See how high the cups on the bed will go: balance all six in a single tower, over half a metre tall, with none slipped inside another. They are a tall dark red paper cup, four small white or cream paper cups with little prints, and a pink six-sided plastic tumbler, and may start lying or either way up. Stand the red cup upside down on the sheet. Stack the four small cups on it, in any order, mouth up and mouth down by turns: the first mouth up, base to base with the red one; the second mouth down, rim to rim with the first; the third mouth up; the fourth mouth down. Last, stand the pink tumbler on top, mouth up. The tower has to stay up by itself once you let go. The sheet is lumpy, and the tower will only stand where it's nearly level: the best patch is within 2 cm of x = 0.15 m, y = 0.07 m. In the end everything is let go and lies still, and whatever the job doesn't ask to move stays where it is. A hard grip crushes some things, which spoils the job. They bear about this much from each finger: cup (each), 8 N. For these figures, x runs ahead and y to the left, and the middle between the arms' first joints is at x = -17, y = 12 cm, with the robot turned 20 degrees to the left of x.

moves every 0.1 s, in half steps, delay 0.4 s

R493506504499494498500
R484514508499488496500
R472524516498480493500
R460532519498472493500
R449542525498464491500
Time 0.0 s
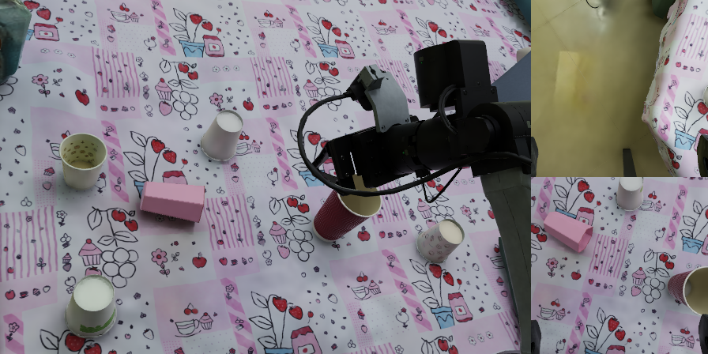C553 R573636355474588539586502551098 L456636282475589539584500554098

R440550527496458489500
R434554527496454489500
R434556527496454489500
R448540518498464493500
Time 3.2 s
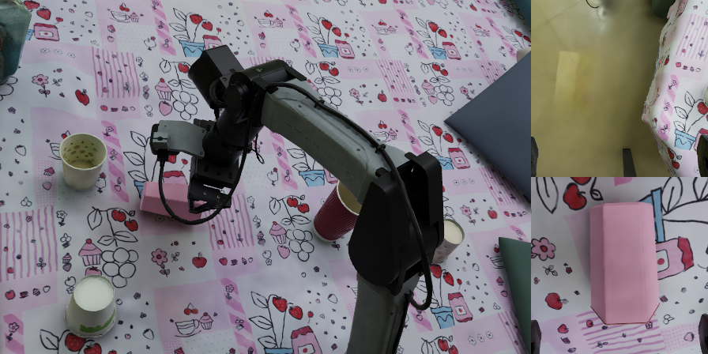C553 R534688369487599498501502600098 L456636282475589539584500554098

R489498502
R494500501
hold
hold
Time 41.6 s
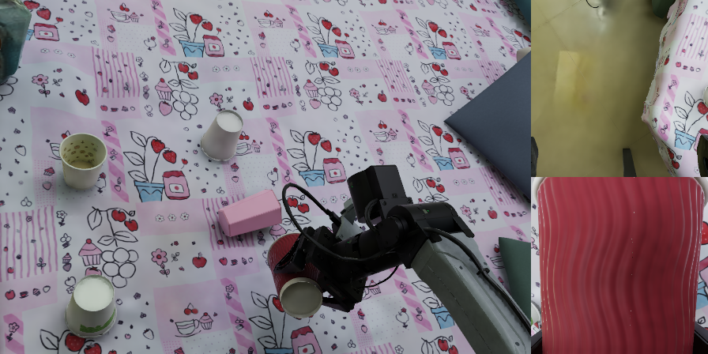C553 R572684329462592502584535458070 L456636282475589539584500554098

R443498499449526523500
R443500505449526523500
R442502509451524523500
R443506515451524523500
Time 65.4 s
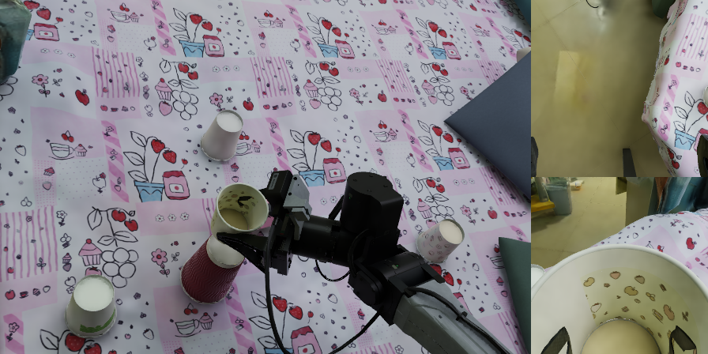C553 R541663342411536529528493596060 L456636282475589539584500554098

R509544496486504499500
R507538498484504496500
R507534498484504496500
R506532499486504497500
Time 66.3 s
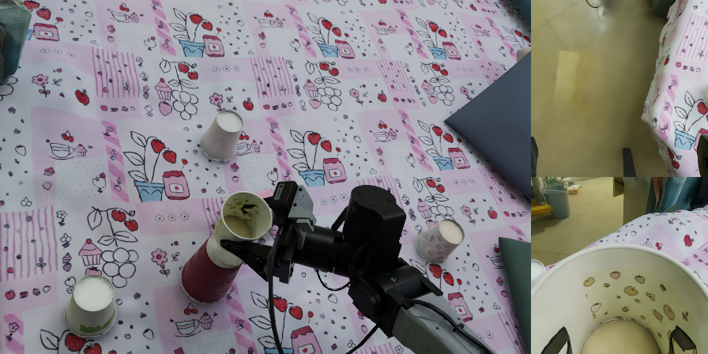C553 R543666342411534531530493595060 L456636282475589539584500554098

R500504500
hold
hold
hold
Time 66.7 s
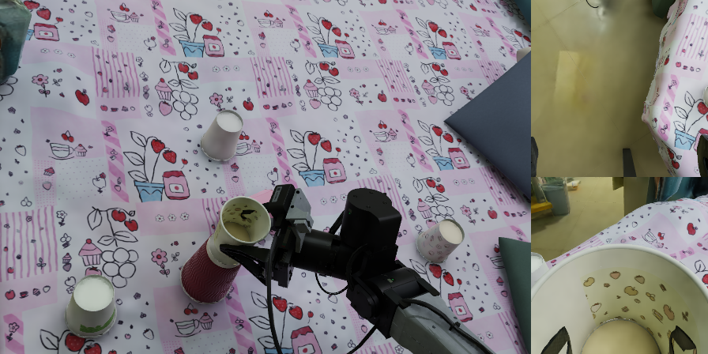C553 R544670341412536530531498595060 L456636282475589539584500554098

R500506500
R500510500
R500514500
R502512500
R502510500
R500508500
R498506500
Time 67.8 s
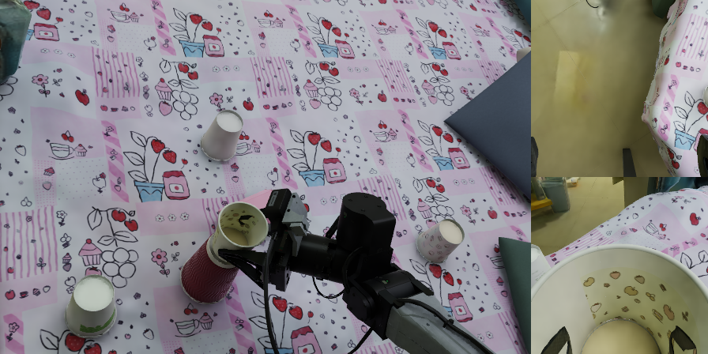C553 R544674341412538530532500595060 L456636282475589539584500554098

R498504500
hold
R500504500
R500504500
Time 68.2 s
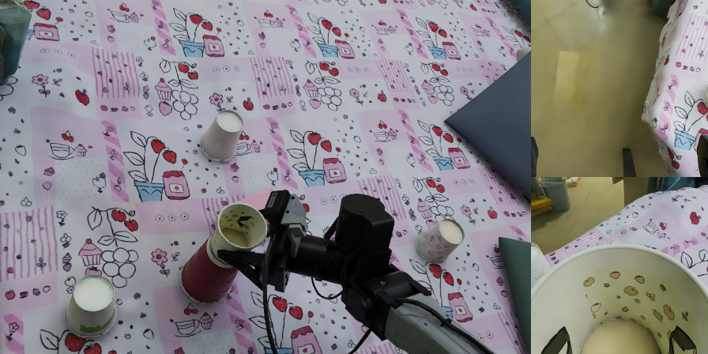C553 R544675341412538530532500595060 L456636282475589539584500554098

R500504500
R500504500
R500504500
R500504500
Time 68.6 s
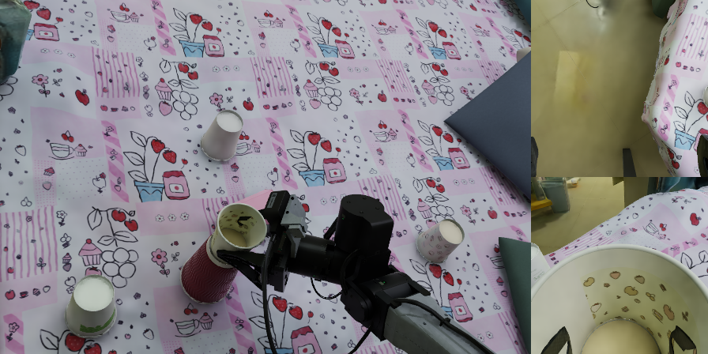C553 R544675341412537530532499595060 L456636282475589539584500554098

R500504500
R500504500
R500504500
R500504500
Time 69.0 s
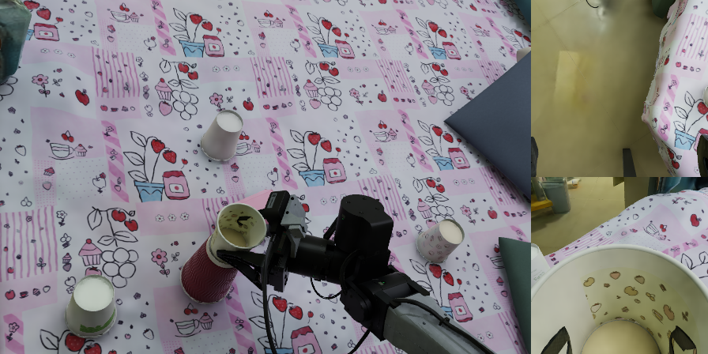C553 R544675341412537530531499595060 L456636282475589539584500554098

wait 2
R500502500498500500537
R500502500498502500537
R500496500500500500519
R500492502
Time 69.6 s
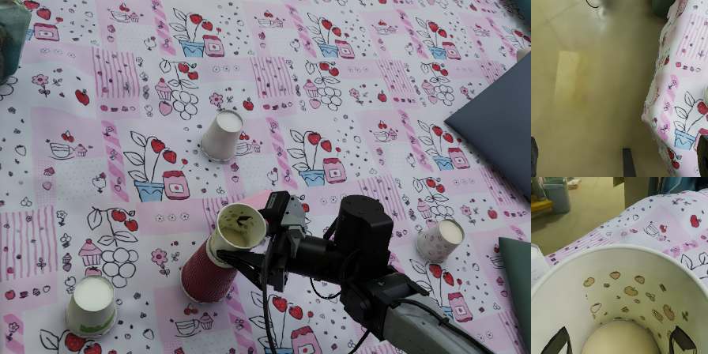C553 R544675341412536530531499595060 L456636282475589539584500554098

R500490500
R500490502
R507486504
R515484506
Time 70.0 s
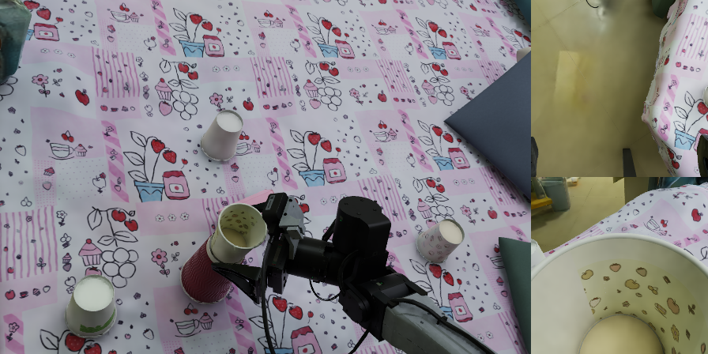C553 R544676341412538529532500595097 L456636282475589539584500554098

R519478505
R516472502508496502500
R515466499509496504500
R515462499511494505500
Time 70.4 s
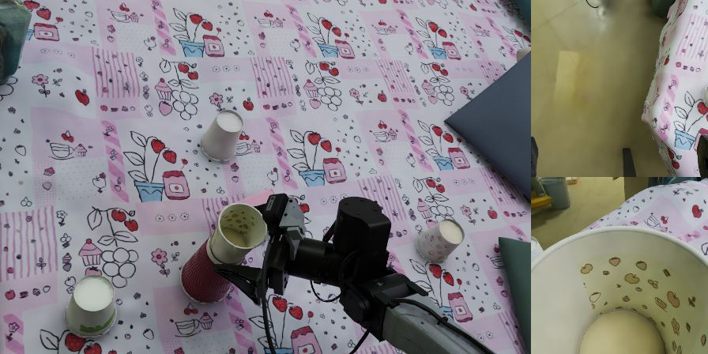C553 R546678341413540530533502594097 L456636282475589539584500554098

R515462499509494504500
R515462499509494504500
R517460498511494505500
R521460497511494505500
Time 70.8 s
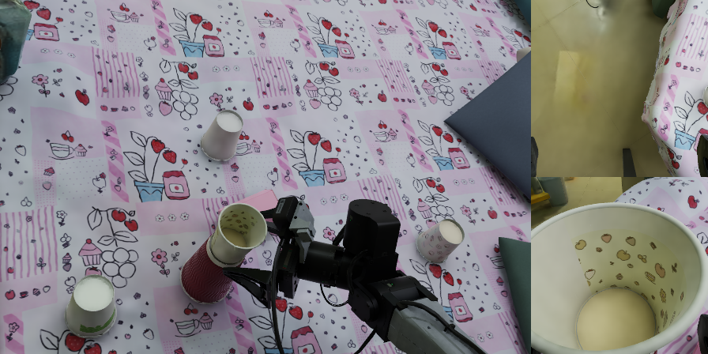C553 R550678340414541530534503594097 L456636282475589539584500554098

R526458494511494505500
R533454491513492505500
R531456481513492499500
R527460474512490495500
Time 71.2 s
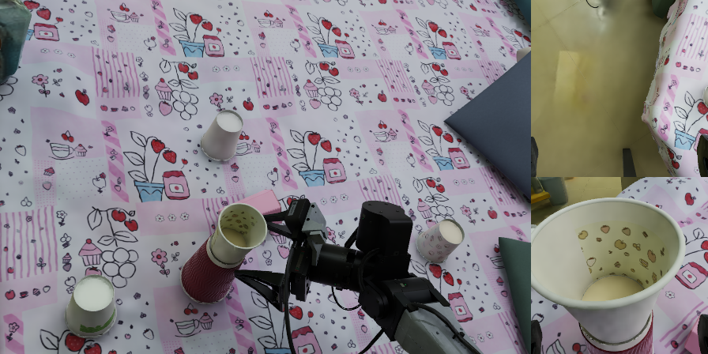C553 R554676339414542530534504594097 L456636282475589539584500554098

R514474458509488481500
R504490450503486472500
R501504451501488461500
R505512454499490454500
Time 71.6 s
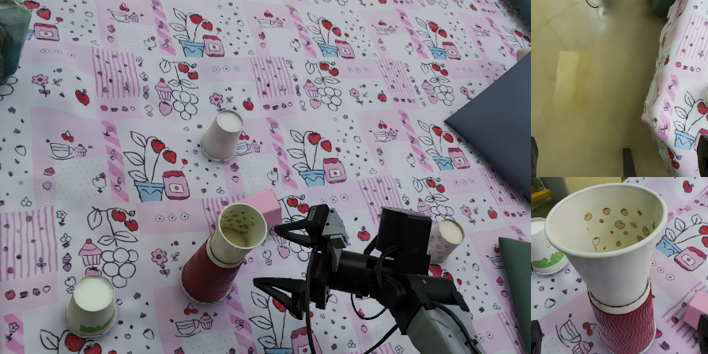C553 R560675335415545528536509593097 L456636282475589539584500554098

R510516457499492451500
R516514461499494451500
R510502467507496454500
R505492472512498460500
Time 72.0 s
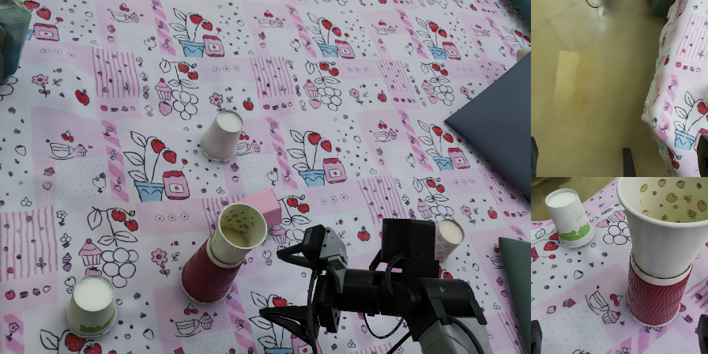C553 R561675324421558519529509595097 L456636282475589539584500554098

R494478482517502473500
R486472490516506485500
R473468500515510497500
R462462505515512506500
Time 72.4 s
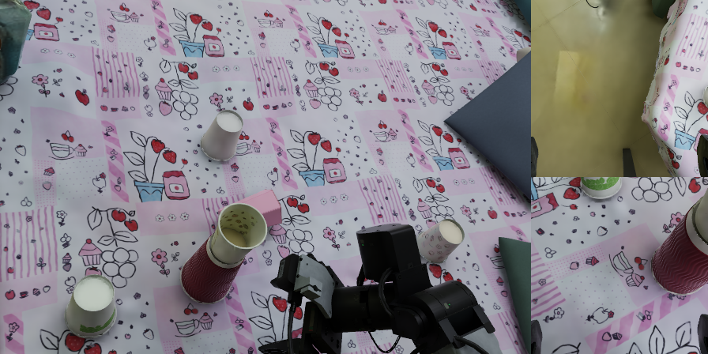C553 R561678313436576510518503598097 L456636282475589539584500554098

R455462508512512511500
R451464509509514514500
R448472510505514515500
R447478508503512515500
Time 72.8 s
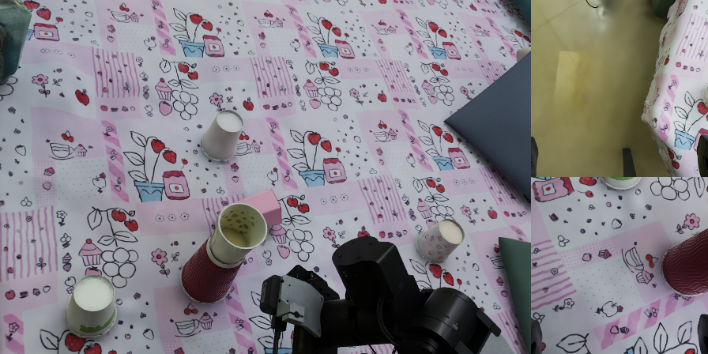C553 R557677309442581511511494599097 L456636282475589539584500554098

R449488506499512514500
R452496505497510512500
R456508504496510509500
R459516500496508507500
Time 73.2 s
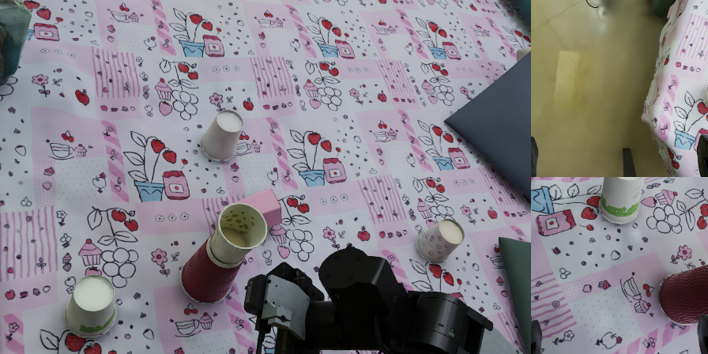C553 R549672308435575516513490599097 L456636282475589539584500554098

R461520501496508507500
R461520501496508507500
R460524503496510509500
R456528502496510509500
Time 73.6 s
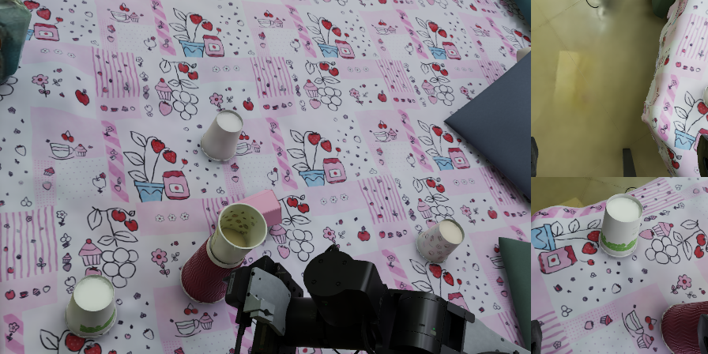C553 R540670309429568518515490598097 L456636282475589539584500554098

R458534504494510509500
R459538507494510509500
R463542508493512511500
R466546506493512511500
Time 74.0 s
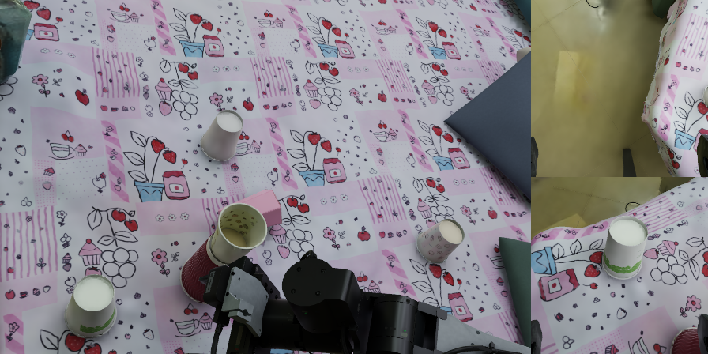C553 R532671309424562519518492598097 L456636282475589539584500554098

R473550510494512509500
R481552512494512507500
R489546510495510505500
R495540511495510505500
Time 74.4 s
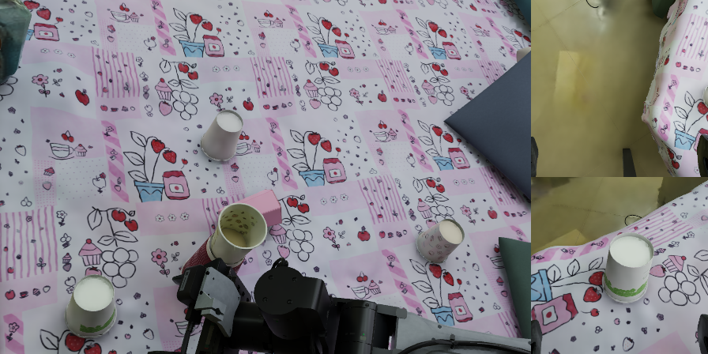C553 R524676310420556521522495598097 L456636282475589539584500554098

R499532512497510505500
R502530511497510503500
R502530511498508501500
R502522509498508501500
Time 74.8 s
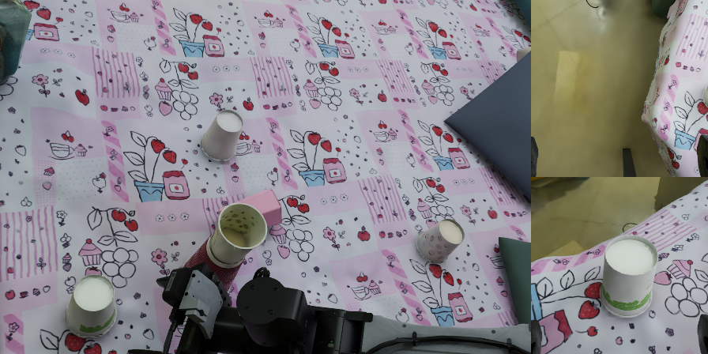C553 R519683311417551523526498597097 L456636282475589539584500554098

R504522509496508501500
R505520512498508501500
R507524514498508501500
R507520512498508501500
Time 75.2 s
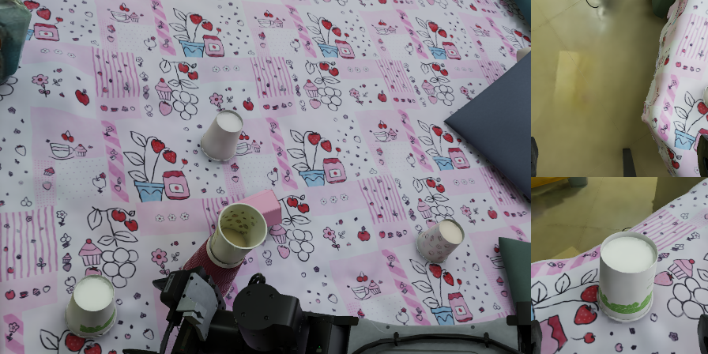C553 R519686312416549525528499596097 L456636282475589539584500554098

R508516510498508500500
R506510508498506500500
R504506509498506500500
R504506507
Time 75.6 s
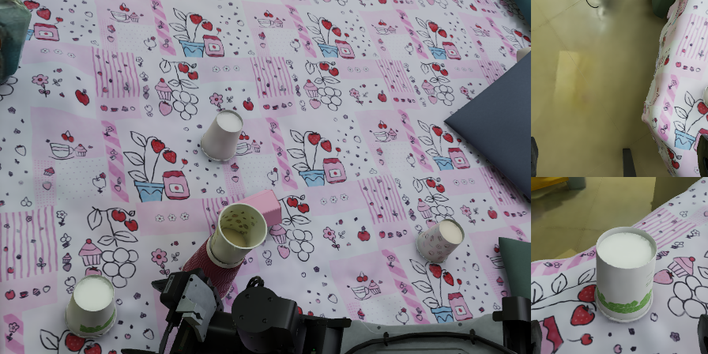C553 R518688313416547526529500596097 L456636282475589539584500554098

R504506507
R502506507
R503504505
R501502502
hold
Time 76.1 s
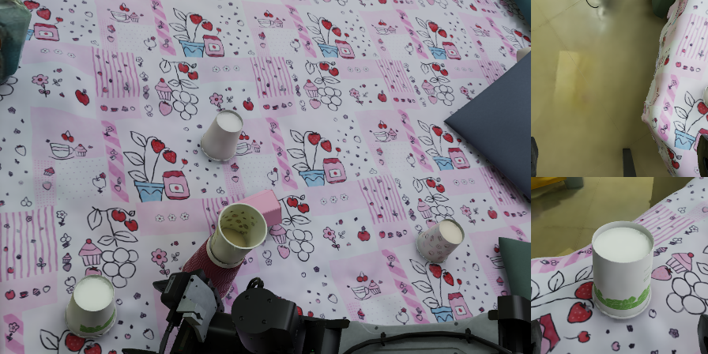C553 R519689313416547526530500595097 L456636282475589539584500554098

hold
hold
R486504505
R473508510
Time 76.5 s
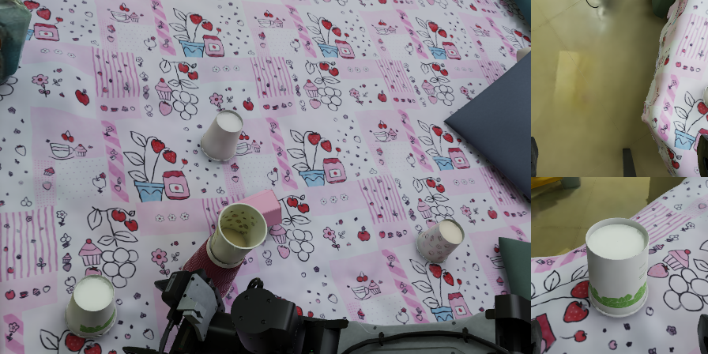C553 R519690314417548528532501595097 L456636282475589539584500554098

R454518514500498502500
R437514516
R446500512501496504500
R448498510501496504500
R446492512502496507500
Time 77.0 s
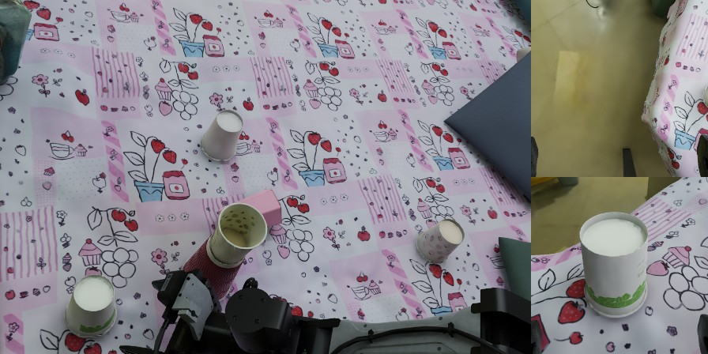C553 R518693315417549528533501594097 L456636282475589539584500554098

R442498511502496507500
R455494508501496506500
R460492505501496504500
R462490505501496506500
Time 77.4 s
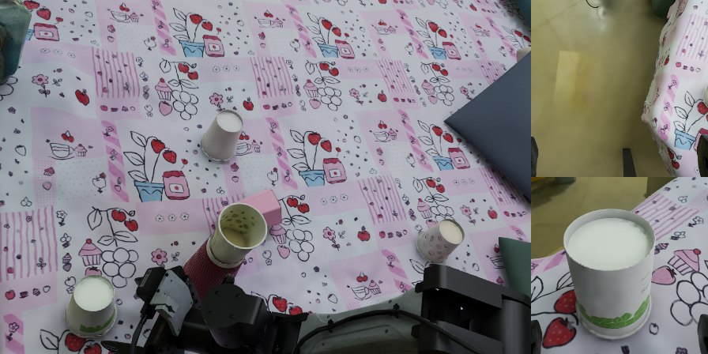C553 R512697317418549529533501594097 L456636282475589539584500554098

R460488505502496507500
R462490503501496506500
R467488502501496506500
R467488502502496507500
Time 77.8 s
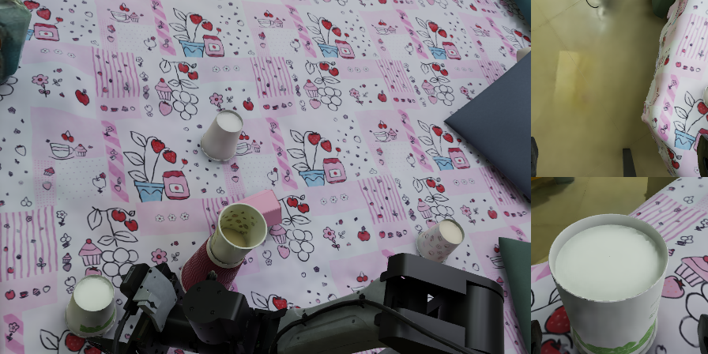C553 R507699319418549529534501594097 L456636282475589539584500554098

R466488504501496506500
R464490504501496504500
R468486503501496506500
R473486500501496506500
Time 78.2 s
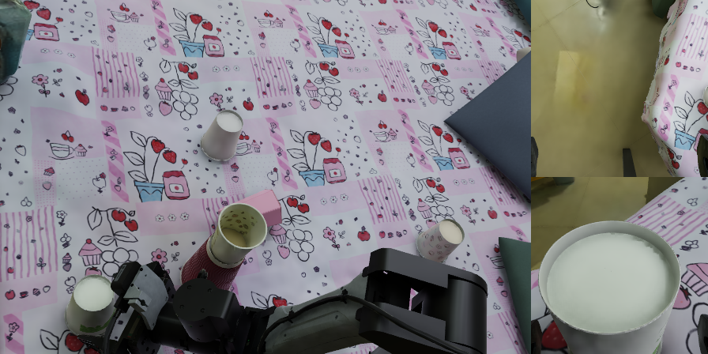C553 R505700320418549529534501594097 L456636282475589539584500554098

R478486499501496504500
R478484499501496504500
R478484499501496506500
R480484499501494504500
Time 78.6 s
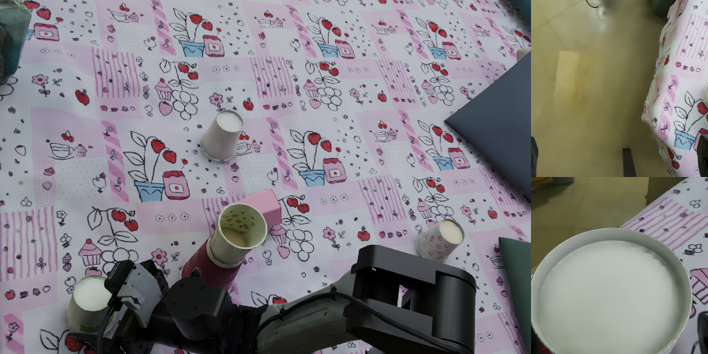C553 R503701320418549529534501594097 L456636282475589539584500554098

R484490498
R490494498
R497500497
hold
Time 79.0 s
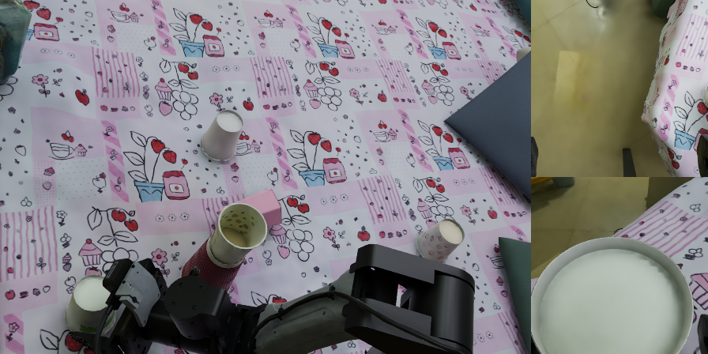C553 R502700321417548529534501594097 L456636282475589539584500554098

hold
hold
hold
R500500502500502500462
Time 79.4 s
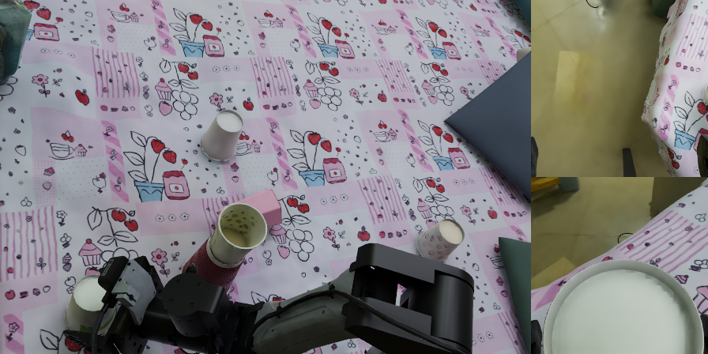C553 R500699320416546527532502595097 L456636282475589539584500554098

R500500502500502500462
R500500502500502500482
hold
hold
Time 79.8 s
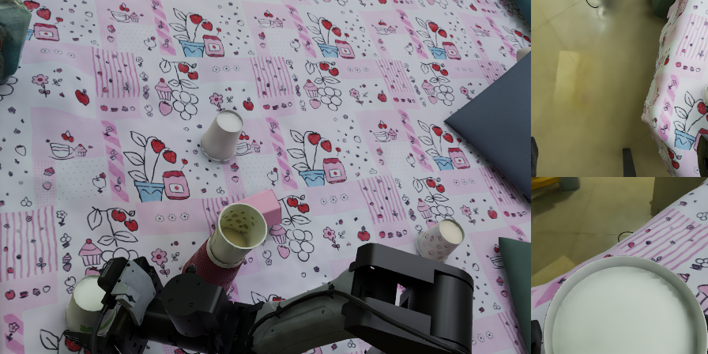C553 R500699320416547527531501595087 L456636282475589539584500554098

hold
hold
hold
R500490500
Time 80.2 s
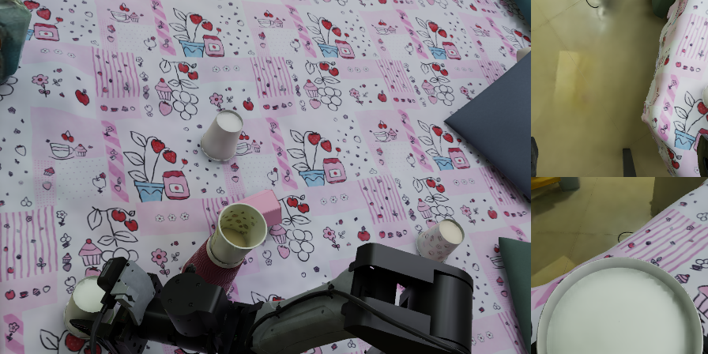C553 R500699320416547527531501595061 L456636282475589539584500554098

R500480500
R500462500
R500444500
R496430501502500509500
R491420502503500513500
R493432502504500511500
R496444501502500509500
